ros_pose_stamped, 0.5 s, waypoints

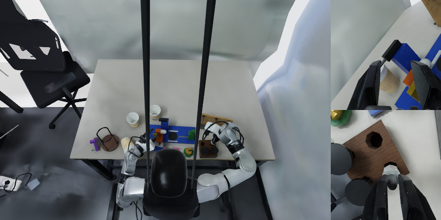R 280 -231 92, 8 24 -97, 90 -44 -4, 10. L 295 85 141, 80 -60 -5, -47 -57 -67, 35. Camera -117 3 1061, 51 3 -86, 3 -100 -2
right_pose: {position: {x: 0.2798, y: -0.2310, z: 0.0921}, orientation: {x: -0.844, y: -0.522, z: -0.097, w: 0.081}}
right_gripper: {position: 0.0097}
left_pose: {position: {x: 0.2946, y: 0.0849, z: 0.1405}, orientation: {x: -0.557, y: 0.464, z: -0.688, w: 0.031}}
left_gripper: {position: 0.0347}

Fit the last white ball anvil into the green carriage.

right_pose: {position: {x: 0.2810, y: -0.2294, z: 0.1057}, orientation: {x: -0.843, y: -0.522, z: -0.102, w: 0.080}}
right_gripper: {position: 0.0000}
left_pose: {position: {x: 0.2746, y: 0.0076, z: 0.1278}, orientation: {x: -0.479, y: 0.507, z: -0.715, w: -0.048}}
left_gripper: {position: 0.0361}
